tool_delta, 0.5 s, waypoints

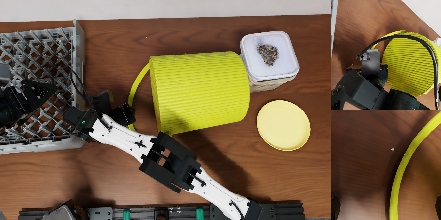R -153 851 267, 24 82 51, 87 -41 26, 90. L -296 577 229, 54 62 58, 68 -72 13, 90. Camera 885, 0 95 32, 100 0 0

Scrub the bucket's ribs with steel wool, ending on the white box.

R581588345539526548501 L500500500500500500501
